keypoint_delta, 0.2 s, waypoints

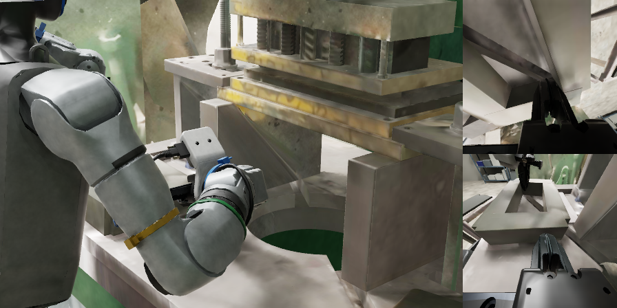R -75 383 920, -53 38 75, 82 0 58, 0. L -257 386 1064, -14 99 -5, -96 -15 -22, 0. Camera 421, 0 32 95, 100 0 0

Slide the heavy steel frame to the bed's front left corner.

R504488490468500478536501524 L505486500516503491516500492
